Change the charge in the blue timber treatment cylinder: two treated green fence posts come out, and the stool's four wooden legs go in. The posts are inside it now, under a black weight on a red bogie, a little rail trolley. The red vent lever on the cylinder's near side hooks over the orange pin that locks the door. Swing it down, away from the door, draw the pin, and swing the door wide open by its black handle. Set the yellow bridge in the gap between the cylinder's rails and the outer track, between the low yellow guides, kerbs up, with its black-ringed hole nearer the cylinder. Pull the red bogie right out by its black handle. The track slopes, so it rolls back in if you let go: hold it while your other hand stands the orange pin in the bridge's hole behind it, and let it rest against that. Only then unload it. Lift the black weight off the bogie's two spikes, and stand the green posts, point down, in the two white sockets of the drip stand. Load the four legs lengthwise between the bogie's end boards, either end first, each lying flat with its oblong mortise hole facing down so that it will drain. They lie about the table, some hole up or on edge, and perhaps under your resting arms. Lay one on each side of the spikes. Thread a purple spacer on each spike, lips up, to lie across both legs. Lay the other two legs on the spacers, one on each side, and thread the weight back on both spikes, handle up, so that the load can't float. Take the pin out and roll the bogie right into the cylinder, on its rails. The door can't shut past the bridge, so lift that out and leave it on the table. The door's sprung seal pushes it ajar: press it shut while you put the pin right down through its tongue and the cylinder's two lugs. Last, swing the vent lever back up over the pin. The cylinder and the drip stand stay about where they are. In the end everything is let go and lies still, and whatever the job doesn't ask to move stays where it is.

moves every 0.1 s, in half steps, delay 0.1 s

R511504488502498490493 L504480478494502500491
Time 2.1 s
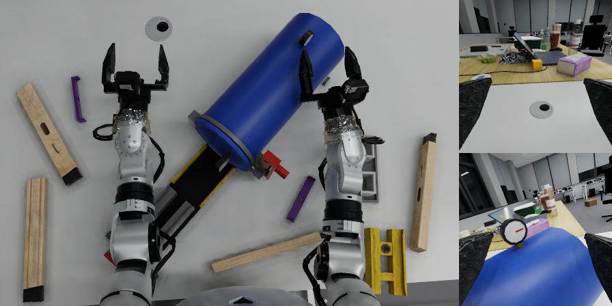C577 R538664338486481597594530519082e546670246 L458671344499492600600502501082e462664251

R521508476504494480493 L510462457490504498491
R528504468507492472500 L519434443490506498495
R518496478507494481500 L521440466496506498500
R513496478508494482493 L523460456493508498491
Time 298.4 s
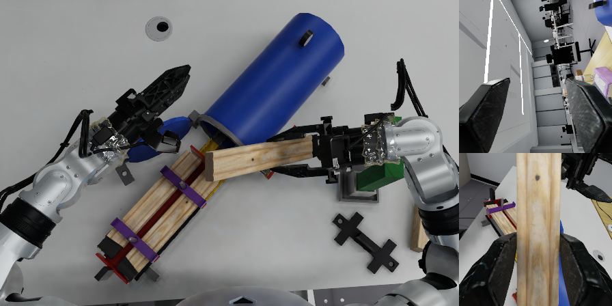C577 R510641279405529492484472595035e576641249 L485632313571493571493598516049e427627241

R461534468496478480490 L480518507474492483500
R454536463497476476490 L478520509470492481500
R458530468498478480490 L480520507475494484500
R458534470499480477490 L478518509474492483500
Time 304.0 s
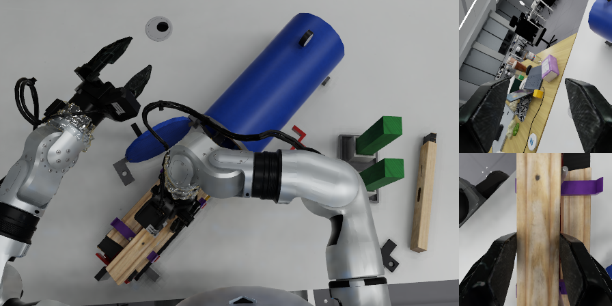C577 R474675261463584461426498567035e531631271 L469637322555513582539583461049e427628240

R501520502 L500506497
R500520500 L500506497
R500522500 L502506499
R502522499 L502506499
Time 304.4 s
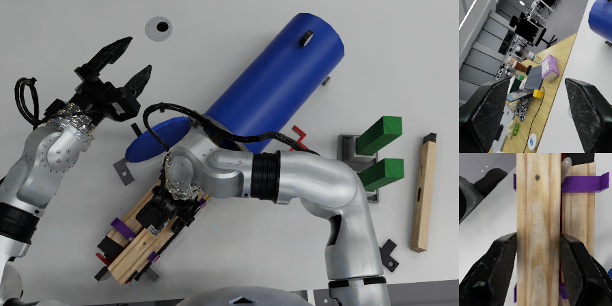C577 R474677261463584461426499567035e531632271 L469637322555513582539583461049e427628240

R502520499 L500508497
R503518497 L500506497
R503514497 L502506499
R502510499 L502506499
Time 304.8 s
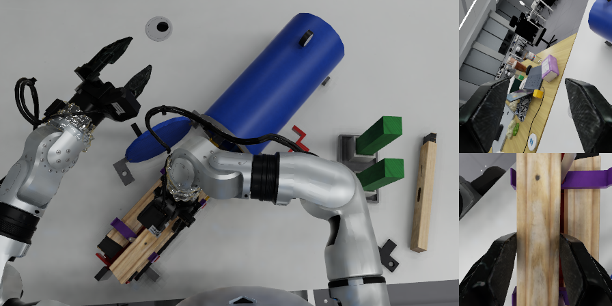C577 R474679261463584462427498568035e531633271 L469637322555513582539583461049e427628240

R502508499 L500506497
R502508499 L500506497
R502508499 L500506497
R502506499 L500506497
R503506497 L500506497
R503506497 L502506499
R502506499 L502506499
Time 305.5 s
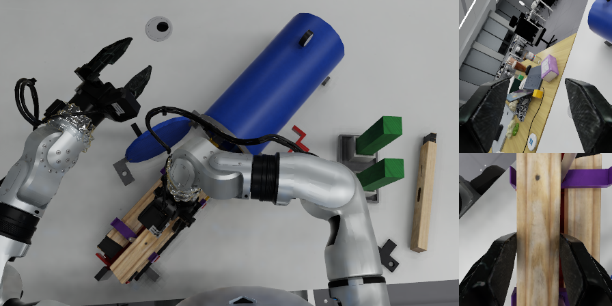C577 R474679261463584462426498568035e531633271 L469637322555513582539583460049e427628240

R502506499
R502506499
R502506499
R502506499
R502506499
R502506499
R503506497
R502506499
R502504499
hold
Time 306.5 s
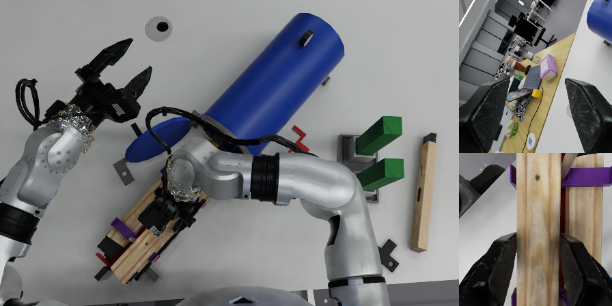C577 R474680261463585462426498567035e531633271 L469638322556514582539583460049e427628240

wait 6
R499500498501498502514
R500500500501498502507
hold
hold
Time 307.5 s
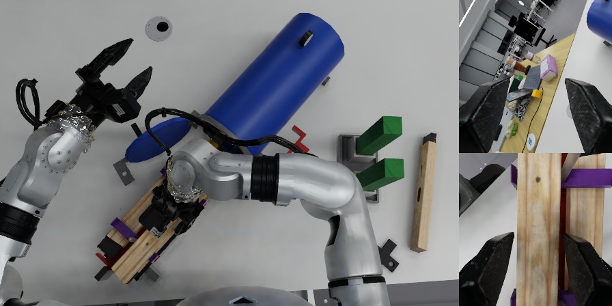C577 R474680260463585462425497567042e531633271 L469638322556514582539583460049e427628240

hold
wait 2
R505472506
R511442512
R511430512
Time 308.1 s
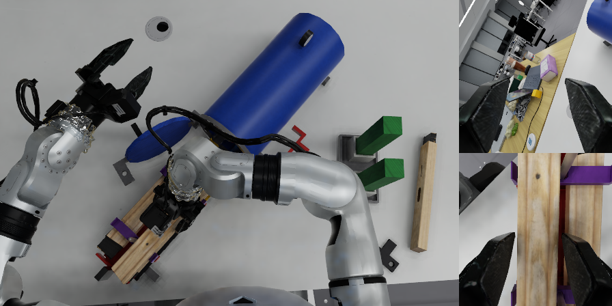C577 R475677263463586464426497567041e533632271 L469638322556514582539583460049e427628240

R511428501492506507500
R513426497489512512500
R515432490486520520500
R514440482484526527500
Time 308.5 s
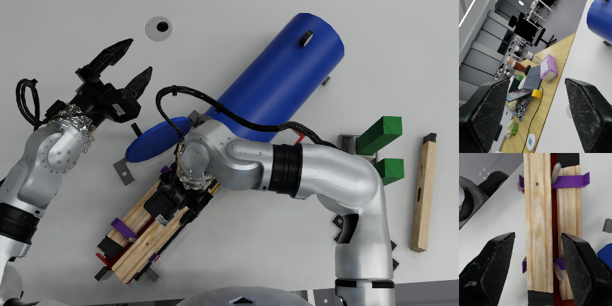C577 R478665264456582463431495572041e539628271 L469638322556514582539583460049e427628240

R517446483484530530500
R518446484485532529500
R519448491487532528500 L519504507487510501500
R522450494487532528500 L539508511477520501500
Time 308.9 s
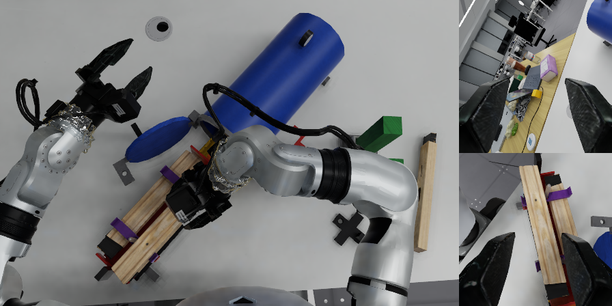C577 R482657262435569468449492586041e551630269 L471638321558515580537582457049e428628242

R524454500488534526500 L546510516469524501500
R528456502488534526500 L542514511466524501500
R531462505489536523500 L544514504466526501506
R532466509490536522500 L544512499466526501506
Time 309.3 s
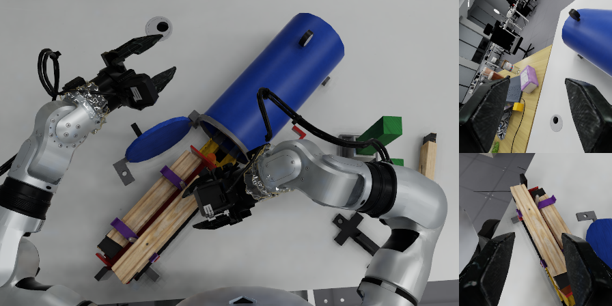C577 R487651263420556481472492596041e562634264 L481640323570529565527573437052e432628249

R536472511492536521500 L546510489466526501506
R539476514492538521500 L547510480466526501500
R542482514493538519500 L549510468465526499500
R543484515493540519500 L552508459465526499500
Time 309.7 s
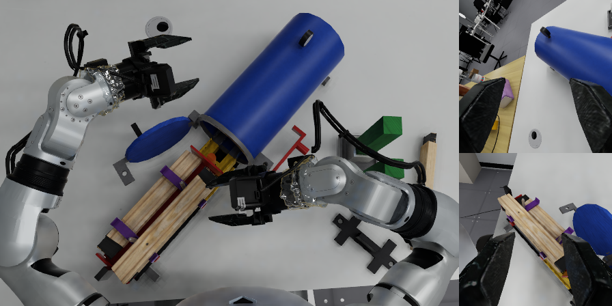C577 R494648266412547500498496600041e572637255 L490643319580541544514559420057e437628255

R546488516495538518500 L554508447466526501500
R546492516496538517500e546496419 L555506438467528499500
R529490512499524514500e530492444 L538504453477520499500
R529492509501524513500 L539500450477520499500
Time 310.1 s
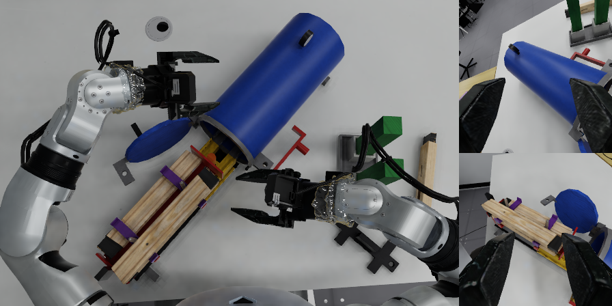C577 R502649269411540520522501598041e580638242 L498645310585548524501543410057e439627257

R535498512498528513500 L543500443476520500500
R536502511498526510500 L542500445479520500500
R536500511501526510500 L542502442479520500500
R543508513501530507500 L544502435477522499500
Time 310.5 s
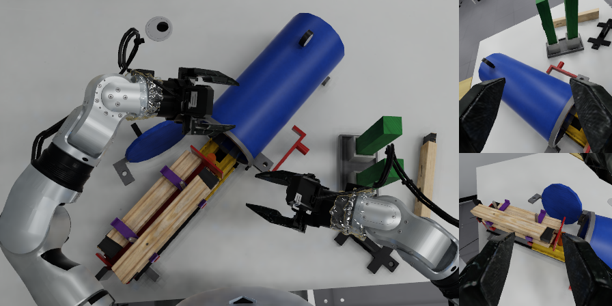C577 R507650271412535533537506593041e583639231 L505646301586550509491532406057e440626258

R543510513501528504500 L542500436477520499500
R550512514504532505500 L527498461486512499500
R563522514500538506500 L511496482494506500500
R548516509500528503500 L505494493
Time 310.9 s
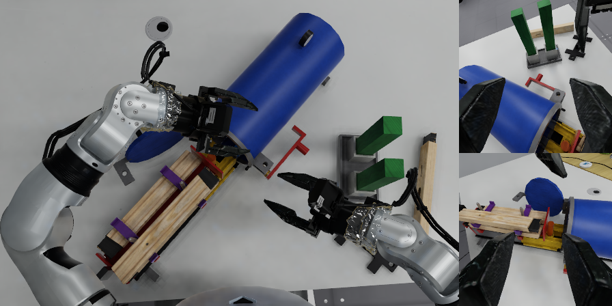C577 R517655273420534550556511582041e583642219 L510646293587550498484524404057e441626259

R548518506503526500500 L505494496
R554530501498528501500 L503494497e503506503
R548530500496526501500e484504442 L503494497
R550530499499526498500e484496445 L502494499
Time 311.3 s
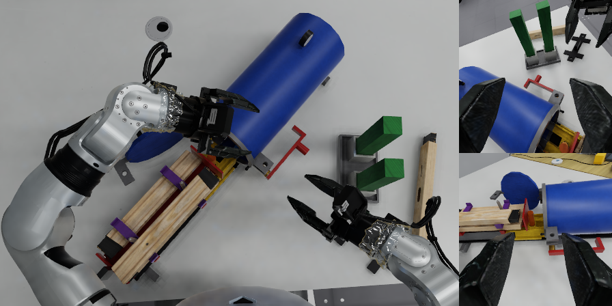C577 R525659274430533563570512571041e580646207 L510646293587549497483523404057e441627259

R557538495497528500500 L502494499
R556536494497528500500 L502496499
R556536491496526498500
R560542487493528498500 L502496499
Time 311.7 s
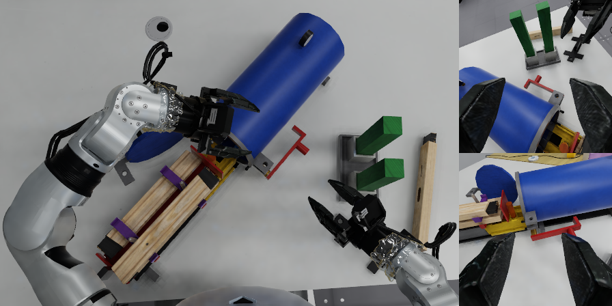C577 R535664274442534574581512558041e576646198 L510646293587550497483523404057e441627259

R558542487493528498500 L500496500
R556544482495528497500 L502496499
R558548478493528498500
R558548475493528498500e472490466
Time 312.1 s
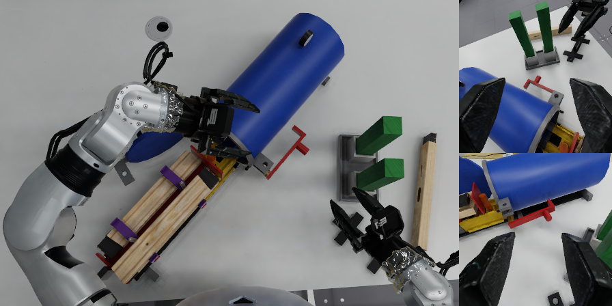C577 R546672273458536583591512541041e570647191 L510646293587550496483523404057e441627259

R558548473493526498500e476488470
R560548468493528498500
R562548467492530497500
R560548463490528495500
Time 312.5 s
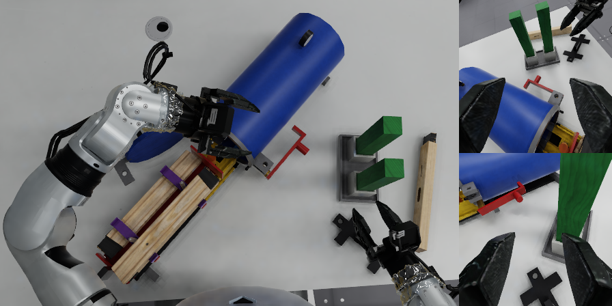C577 R558679270474539588597511523041e566647186 L510646293587550497483523404057e441627259

R562548461490528495500
R565548459490528495500
R539534468493518498500
R539532466492518497500
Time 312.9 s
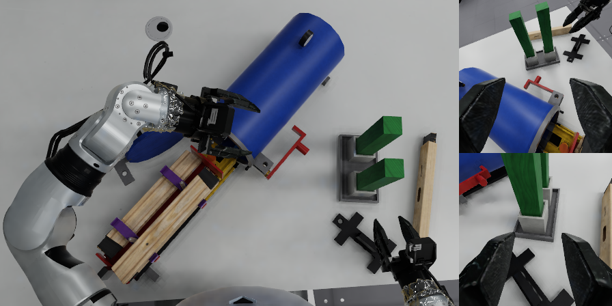C577 R569686265490542590599508507041e561648184 L510645293587550496483523404057e441627259

R547536459490522495500
R555540454490526495500
R542530463493518495500
R538524467493516495500
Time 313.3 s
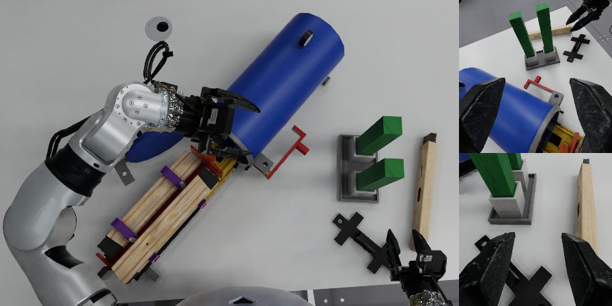C577 R577692260503545589600505494041e559649183 L510645293587550496483523404057e441627259

R533520471493514495500
R532518469493514495500
R527516473495512497500
R521512476495510497500
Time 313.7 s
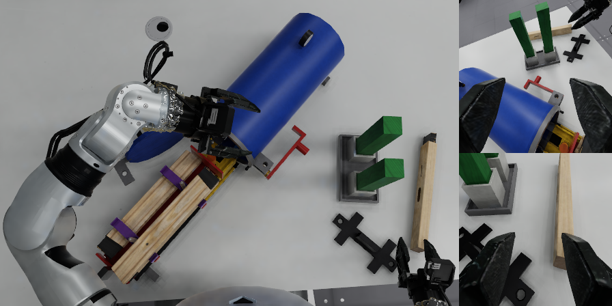C577 R582694257510547588599503487041e558650183 L510645293587550496483523404057e441627259

R518510478496508498500
R514510480496508498500
R514510480496508498500
R514510480496508498500
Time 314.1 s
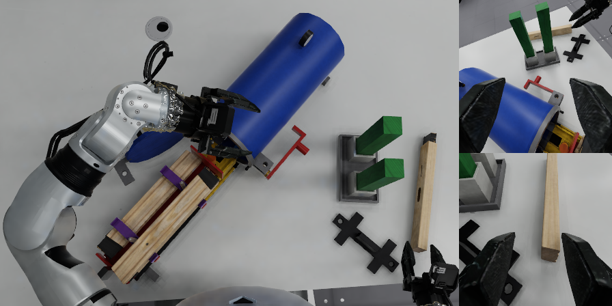C577 R585696256515547587598501483041e557651183 L510645293587550496483523404057e441627259

R514510480496506498500
R508508482494504500500
R504504486
R501502489
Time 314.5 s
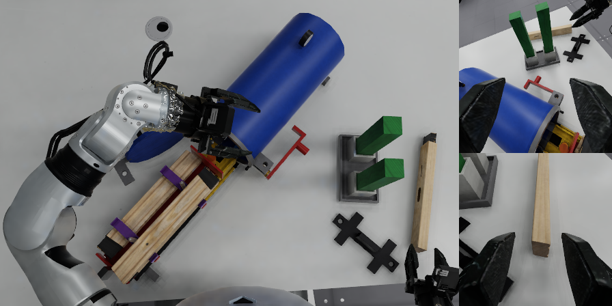C577 R587697255517548586598500480041e557651183 L510645293587550496483523404057e441627259

R498502489
R498502489
R498502489
R499504487
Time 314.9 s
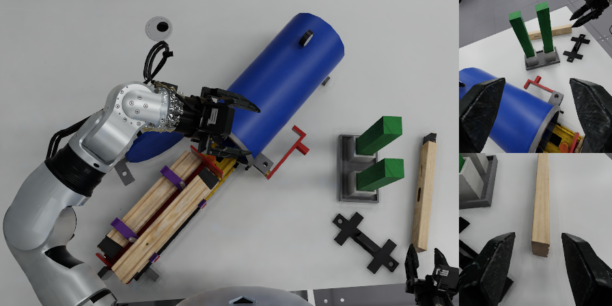C577 R587696255517548586598500480041e557651183 L510645293587550496483523404057e441627259

R499504487
R499504487
R499504487
R498502489
R498502491
R499500496
hold
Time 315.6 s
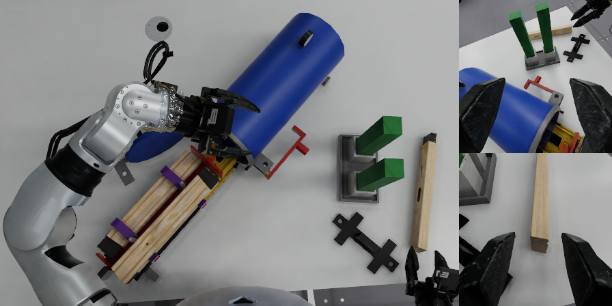C577 R587697254518549585598500480041e557650183 L510645293587550496483523404057e441627259

hold
R499502496
R499502496
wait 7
R502510517500502500500
R505516530
R506522534
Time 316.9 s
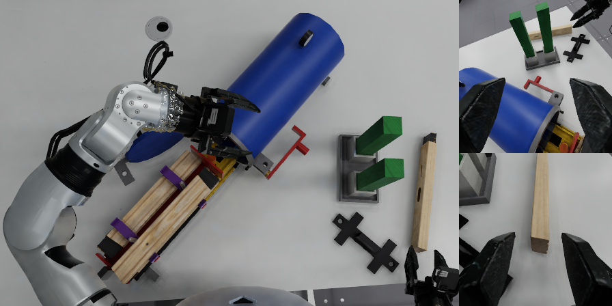C577 R587698256518548586598500479041e557651184 L510645293587550496483523404057e441627259

R507520526497504500500
R506518522
R505514517
R503512516
